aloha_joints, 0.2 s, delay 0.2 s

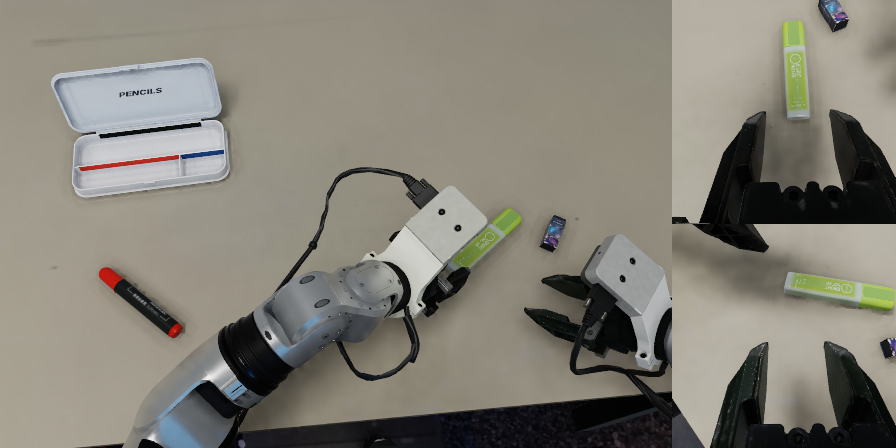R joints -8 -76 16 13 50 1 54, 282 -252 69, 50 64 -58, 78 -62 -1, 37. L joints -64 -1 -40 18 -47 57 13, 330 -152 78, 49 -63 -60, -79 -61 -1, 43. Camera 89 -20 665, 44 -2 -90, -4 -100 0
[-1.112, -0.014, -0.704, 0.315, -0.822, 0.993, 0.231, 0.51, -0.134, -1.329, 0.282, 0.234, 0.880, 0.016, 0.938, 0.44]

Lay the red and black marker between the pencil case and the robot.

[-1.110, -0.015, -0.689, 0.303, -0.829, 0.989, 0.234, 0.52, -0.134, -1.329, 0.282, 0.234, 0.880, 0.016, 0.938, 0.45]
